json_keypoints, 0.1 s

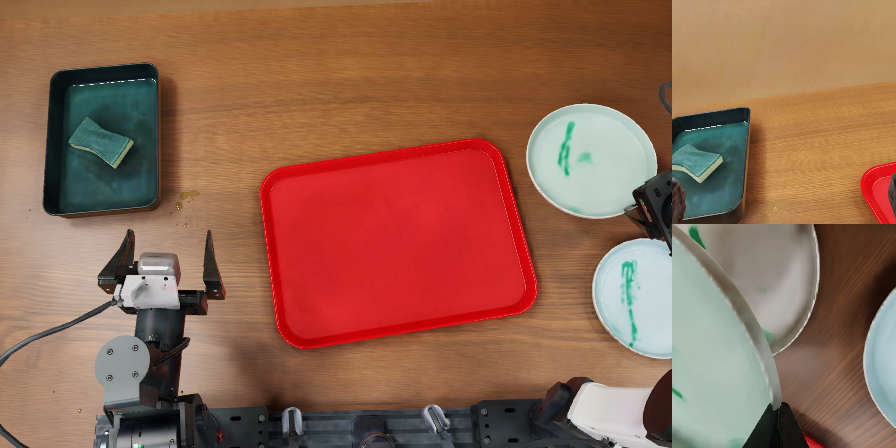R 286 -379 126, 34 14 -93, -82 -45 -37, 2. L 242 258 185, 100 -2 -9, -3 -100 -9, 97. Camera 41 43 888, 30 0 -95, -3 -100 -1
{"right": {"points": [244.4, -396.1, 237.7, 294.4, -374.1, 130.2, 276.7, -383.8, 122.2]}, "left": {"points": [122.6, 261.2, 196.4, 240.3, 200.4, 180.2, 243.9, 316.5, 190.2]}}

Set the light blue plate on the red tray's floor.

{"right": {"points": [231.6, -365.4, 238.0, 281.5, -334.7, 132.8, 266.3, -344.8, 124.6]}, "left": {"points": [122.6, 261.2, 196.3, 240.3, 200.4, 180.4, 243.9, 316.5, 190.4]}}
